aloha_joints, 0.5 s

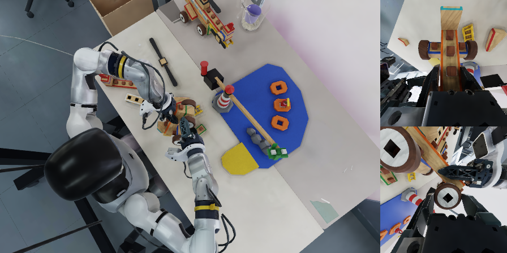R joints -110 -88 107 -34 -18 -15 -1, 256 -21 213, 37 82 -43, -16 51 84, 51. L joints -111 64 -90 -10 29 -56 -24, 242 31 170, 11 -48 -87, 59 74 -33, 31. Camera 177 -135 900, 11 15 -98, 78 -63 0
[-1.942, 1.125, -1.573, -0.171, 0.506, -0.974, -0.417, 0.38, -1.911, -1.543, 1.875, -0.593, -0.308, -0.264, -0.011, 0.62]

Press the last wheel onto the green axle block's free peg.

[-1.942, 1.125, -1.572, -0.163, 0.509, -0.978, -0.407, 0.00, -1.916, -1.519, 1.865, -0.578, -0.283, -0.253, 0.001, 0.22]
